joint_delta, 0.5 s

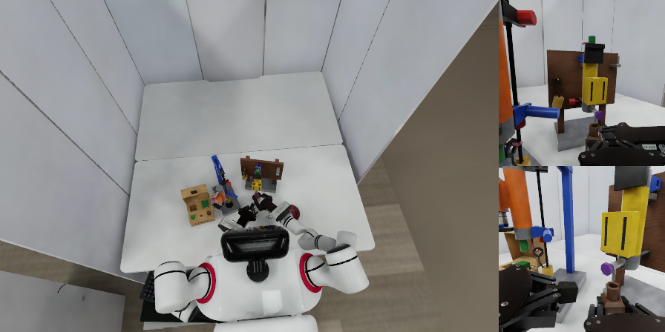R joints 19 112 -151 -44 -136 38 179, 424 -45 68, 76 60 -26, 62 -78 0, 30. L joints 13 -129 133 66 -4 24 3, 363 -16 116, 83 -53 -20, -53 -85 2, 0. Camera -112 20 1326, 49 -3 -87, -10 -100 -2

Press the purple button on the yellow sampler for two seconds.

R502500500501500501502489 L435498517512338456632500
